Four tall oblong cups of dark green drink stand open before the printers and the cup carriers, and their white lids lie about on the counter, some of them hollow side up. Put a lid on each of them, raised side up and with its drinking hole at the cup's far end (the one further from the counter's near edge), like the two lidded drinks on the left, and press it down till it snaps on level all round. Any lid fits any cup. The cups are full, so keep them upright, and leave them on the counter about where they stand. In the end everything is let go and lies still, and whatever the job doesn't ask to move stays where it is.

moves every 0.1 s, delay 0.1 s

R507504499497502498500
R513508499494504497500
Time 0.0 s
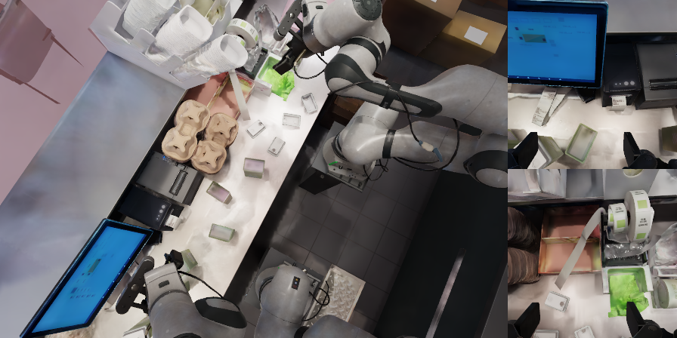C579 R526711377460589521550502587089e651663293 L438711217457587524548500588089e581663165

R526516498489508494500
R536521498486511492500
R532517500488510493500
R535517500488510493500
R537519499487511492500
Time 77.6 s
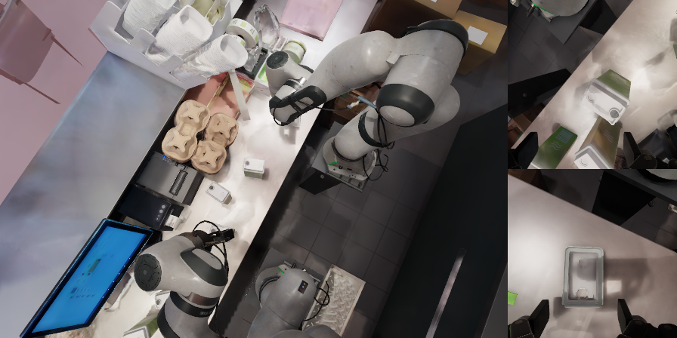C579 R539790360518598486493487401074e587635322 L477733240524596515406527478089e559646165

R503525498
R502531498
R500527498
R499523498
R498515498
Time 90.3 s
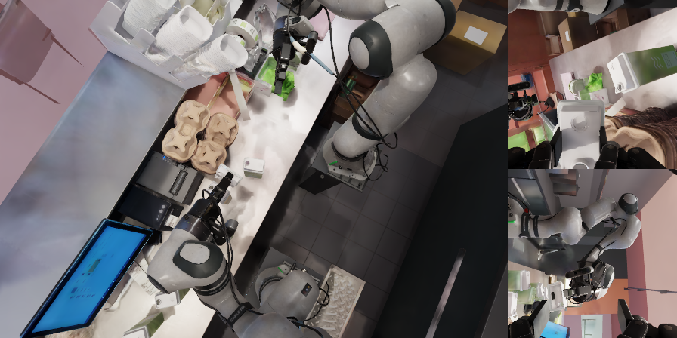C579 R524706349485488402507401511074e582639347 L485722282539553575458583463040e548641166

L475515460486501507490
L480510468489501505490
L479509468489501506490
L477511466488501506490e509499516
L473514460486502508490e508498518
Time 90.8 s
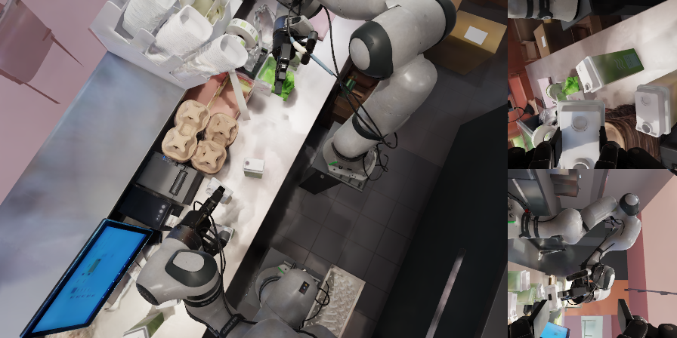C579 R524706349485488402507401511074e582639347 L478727272535564568450575456040e550641168

L479511468489501506490
L478513468488502506490
L477515466487503507490
L472518461485504509490
L478514470488503506490
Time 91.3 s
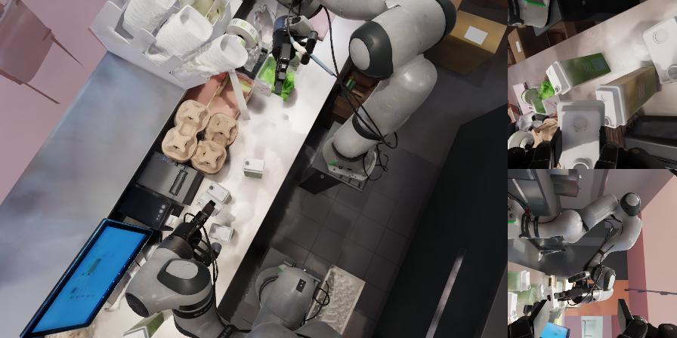C579 R524706349485488402507401511074e582639347 L469731260529575559442563448040e552641171

L476514469488503506490
L474516466487504507490
L469518461485504509490
L474514469488503507490
L472514469487503507490
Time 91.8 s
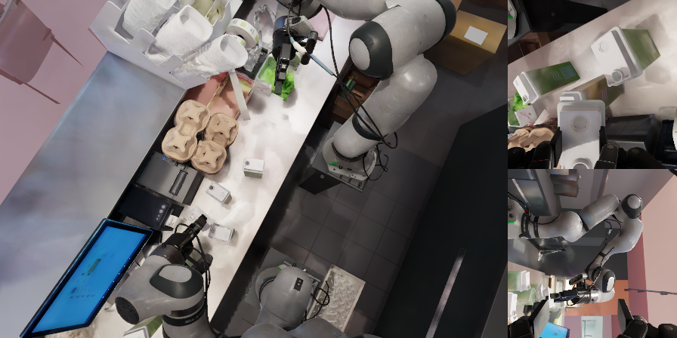C579 R524706348485488402507401511074e582639347 L462736249525584549436552444040e550640174

L470516466486503508490
L465518460485504509490
L472514469488503507490
L472514468487503508490
L470515466485504509490
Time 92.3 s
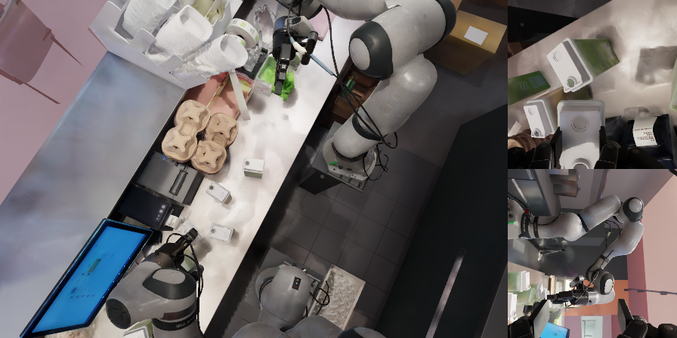C579 R524706348485488402507401511074e582639347 L454741239520590538430540441040e548639177

L470515465485504509490
L469514465484504509490
L471514466483504509490
L473512469484504509490e492496520
L480508478488503506490
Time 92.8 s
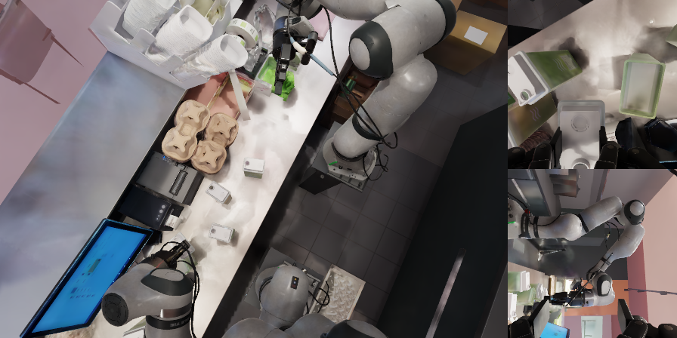C579 R524706348485488402507401511074e582639347 L445746228511597522423523440040e545638181

L482506481488503506490
L483506481488503507490
L483505481487503507490
L484505482488502506490
L487505484490501505490
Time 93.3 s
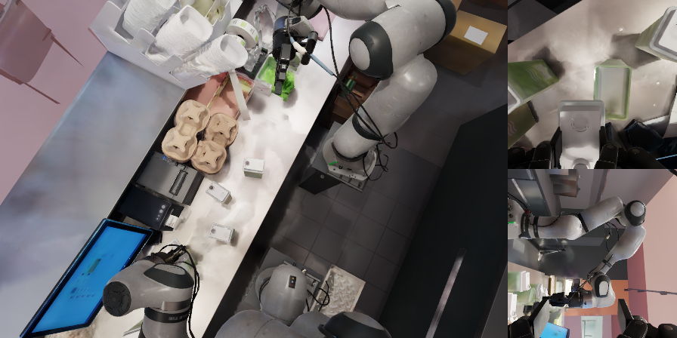C579 R524706348485488402507401511074e582639347 L442748224506599512419512442040e545637184

L487504485490500505490
L487504486491499505490
L488505485491499505490
L489504486491499504490
L491504488493498503490
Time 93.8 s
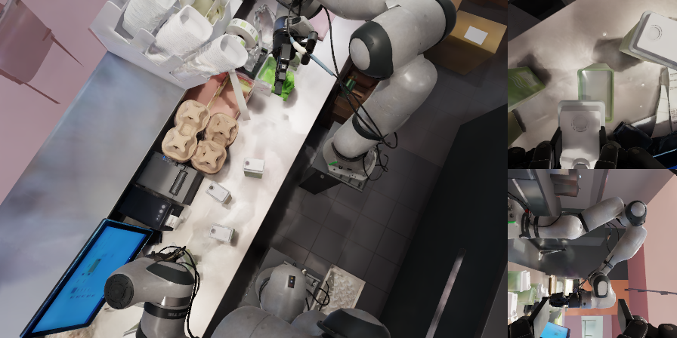C579 R524706348485488402507401511074e582639347 L439749221503600506417506444040e544637185

L493503491494497503490
L493502492495497502490
L494502492495497502490
L494502492495497502490
L495501494496498502490
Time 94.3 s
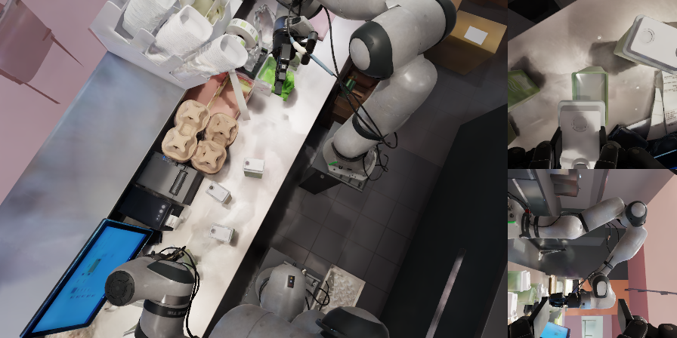C579 R524706348485488402507401511074e582639347 L438749219501600502418502443040e543637186

L496500497
L498500499
hold
hold
hold
